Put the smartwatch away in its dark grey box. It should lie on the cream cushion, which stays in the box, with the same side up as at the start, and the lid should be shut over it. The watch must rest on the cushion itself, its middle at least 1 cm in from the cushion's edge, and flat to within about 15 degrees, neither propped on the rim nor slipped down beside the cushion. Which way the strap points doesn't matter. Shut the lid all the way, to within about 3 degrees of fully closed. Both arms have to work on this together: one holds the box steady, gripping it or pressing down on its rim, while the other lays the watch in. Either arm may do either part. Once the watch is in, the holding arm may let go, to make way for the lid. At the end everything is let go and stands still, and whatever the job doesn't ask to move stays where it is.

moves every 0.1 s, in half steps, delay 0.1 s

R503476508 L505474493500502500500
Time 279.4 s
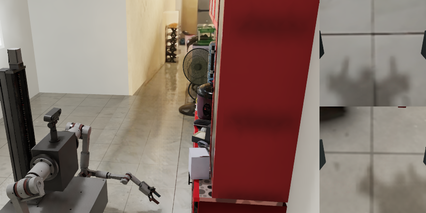C521 R492894591572568491490497401078e346851603 L504901791574566492488501401078e358853813 E500508

R510450515 L506452487500506500500
R513424523502502502500 L514422482500508500500
R516402530 L518402480500510500500
R520392532500500500500 L519394475500510498500
R520394530500502500500 L519396475500510500500
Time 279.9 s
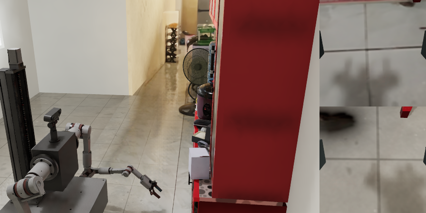C521 R492878596570571491490497400078e352850605 L507883787573567488483501401078e366851817 E500508

R520392532502502500500 L519394473500512500500
R518392534 L519392475500512498500
R518392532502500500500 L517394474500510498500
R516394532502502502500 L515394472500510498500
R518392532502502502500 L512392470500512498500
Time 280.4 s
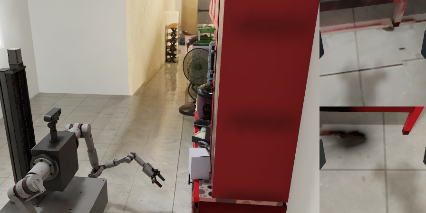C521 R495854603568573492490498401078e367845608 L511857781571568481475500403078e383847820 E500508

R517392536 L510394470500512500500
R514390534500500500500 L510394468500512500500
R514390534500500502500 L510392466500512498500
R515392536502500502500 L506392467500512498500
R513392537502500502500 L504394467500512498500
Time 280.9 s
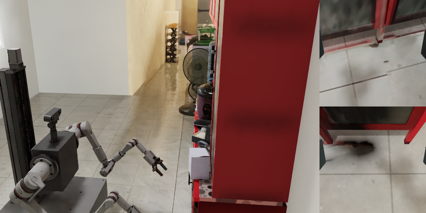C521 R497824612565575492489499401078e391831613 L514826771568568472463499407078e407836819 E500508

R511392537502500502500 L504394465500514498500
R511392537502500502500 L501394464500514498500
R511392537500500502500 L499394462500512498500e570438465
R509390539500498502500 L497394460498512498500e567434459
R507392539501498504500 L493396459498514498500
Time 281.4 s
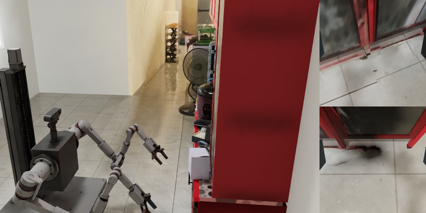C521 R499797622562578493490499400078e410811620 L513797762565567464452500412078e427819813 E500508

R507392539 L493396459500514498500
R507390539502500502500 L491396459500514498500
R503396540502500498500e491400683 L489398457498514498500
R501436538504498501500 L493440477500508500500
R496446545504496499500 L491440477500508500500
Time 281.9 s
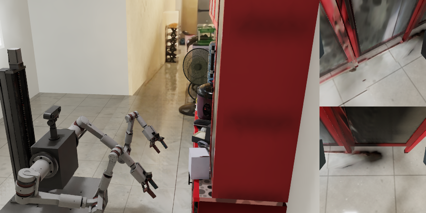C521 R500772628561579491489497401078e418789638 L511773751560566456441499419078e439800806 E500508

R502450518501500504500e499446508 L492460481
R499442524502500498500 L493440475500508498500e501448478
R501452520500500502500 L492462481500506500500e494460481
R503476510501500510500 L497484492
R501450520500498502500 L490462481500506502500
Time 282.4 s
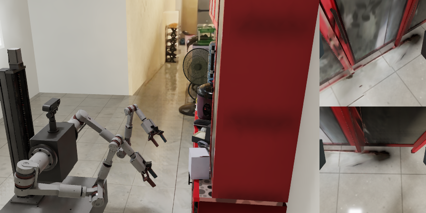C521 R500760636560580495492500400078e416775646 L509758745559565451436500423078e439787802 E500508

R500448518500500504500e497446508 L489460479500506502500
R497442525500500498500 L489440473500508498500
R500452518500500502500 L489462479500508500500
R503474508501500510500 L499486494
R499452522500498502500 L490462481500506502500
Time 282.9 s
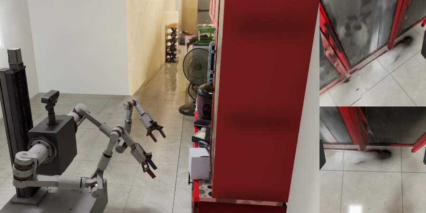C521 R499749641557582495493500400078e415761649 L507748741556565448432499426078e438775801 E500508

R501450520500500504500e497446508 L487460479500506502500e494458483
R497442527500500498500 L486442471500508498500e501448476
R498452518500500502500 L487462477500508500500
R503474508501500510500 L497484494
R499450520500498502500 L487462479500506502500
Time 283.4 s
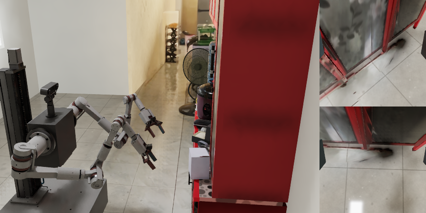C521 R499739645556583496493500400078e414750652 L504737736553564445428500430078e437766798 E500508

R501450520500500504500e497446508 L487462479500506502500
R497442527500498498500 L486442471500508498500
R498452518500498502500 L487464479500506500500
R503476508501502510500 L497484492
R499452520500500502500 L487462479500508502500
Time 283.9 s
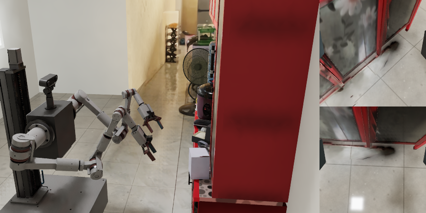C521 R498728649553585497494500400078e414736654 L501727731550564442425500434078e436754796 E500508

R499450520499498504500e497446506 L487462479500508502500
R497440525500498498500 L486442471498508498500e499448476
R499450520502500502500 L487462479500506500500e490460481
R503476506499502510500 L497486492
R499452520500500502500 L485460480500508502500
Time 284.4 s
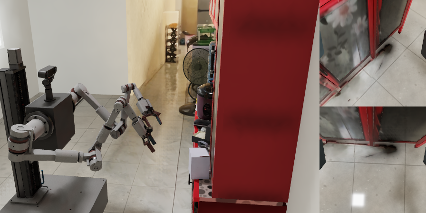C521 R498718653552585498495500400078e413725655 L498716725547564439421500439078e434745793 E500508

R501450522500498504500 L485462480500508502500
R499442522500498498500 L486442471500508498500
R498452518500500502500 L487462479500506500500
R503474508499502510500 L497484492
R499450520500500500500 L485462480500506502500
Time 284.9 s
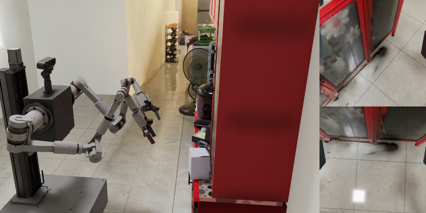C521 R497707658549587498496500400078e413711655 L496706720544564436418500443078e433733791 E500508

R499452520500498502500 L485462480500506502500
R503478506499500508500 L497484492
R499452520500500500500 L487462479500508500500
R499450520500500504500 L487460479500508500500
R497442523502498498500 L487444473500508500500
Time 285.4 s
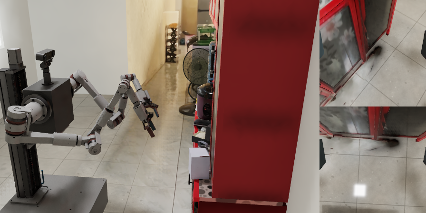C521 R497699661546589499496501400078e413701655 L493700717540565435415499447078e430725791 E500508

R499452520500498500500 L487462479500506502500
R503474508497502510500 L497484492e482474520
R499452520500500502500 L485462478500508500500e497454510
R499452520500498502500 L486462482500508500500
R503474508499500508500 L497484494
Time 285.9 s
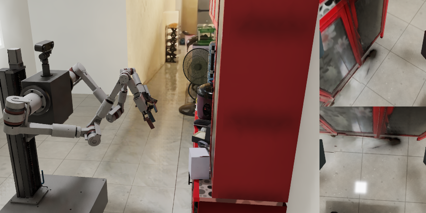C521 R496688666545590500497501400078e413688655 L490687711536564432412500453078e430713791 E500508

R502488504499502506500
R502492504
R502496504 L498504500
R500496502 L498504500
R500496502
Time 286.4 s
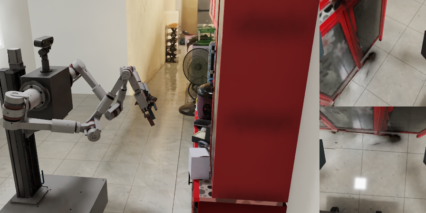C521 R496685666542591499497500400078e413683655 L490686710536564432412500453078e428710792 E500508

R502496504
hold
hold
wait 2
E500638
E500638
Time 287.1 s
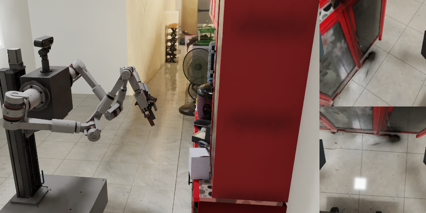C521 R497685666542591499497500400078e413683655 L490686710536564432411499453078e428710792 E500511

E500591
E500525
hold
hold
B505502499
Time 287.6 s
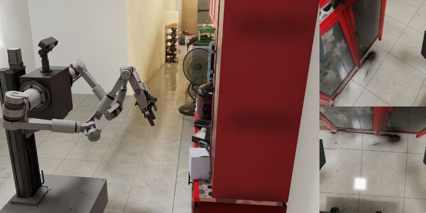C521 R497685666542591499497500400078e413683655 L490686710536564432411499453078e428710792 E500535

B509504499
B514505500
B517507500
B518507500
B518508500
B518508500
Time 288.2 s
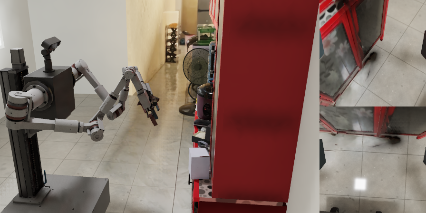C521 R501685667542591499497500400078e417683656 L494686711535564432411499454078e432710792 E500535

B518508500
B518508500
B518508500
B518508500
B518508500
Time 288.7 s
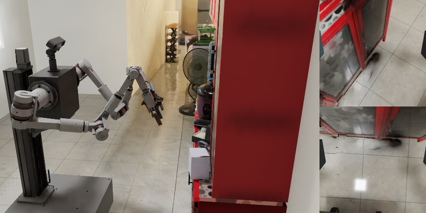C521 R506685668542591499497500400078e423683657 L499686712535564432411499454078e438710794 E500535

B518508500
B518508500
B518508500
B517508500
B517507500
